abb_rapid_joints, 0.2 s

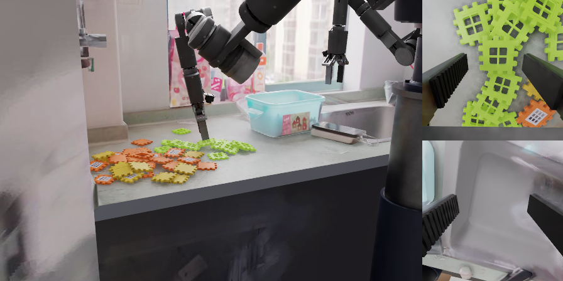R joints -57 64 90 -102 34 134 12, 466 -414 138, -1 4 -100, -4 -100 -4, 75. L joints -140 -90 143 -59 -49 91 87, 580 176 41, -10 -17 -98, -76 65 -3, 66. Camera -306 1113 409, 65 -71 -29, -74 -67 0
T_ROB_R: MoveAbsJ [-56.9,63.8,89.7,-102.0,34.1,134.0,12.0], vmax, fine, tool0;
T_ROB_R: g_MoveTo 74.8;
T_ROB_L: MoveAbsJ [-139.6,-90.0,142.7,-58.5,-49.0,90.9,87.3], vmax, fine, tool0;
T_ROB_L: g_MoveTo 65.9;

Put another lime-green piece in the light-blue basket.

T_ROB_L: MoveAbsJ [-138.7,-89.6,142.9,-58.9,-48.3,90.1,87.5], vmax, fine, tool0;
T_ROB_L: g_MoveTo 68.2;
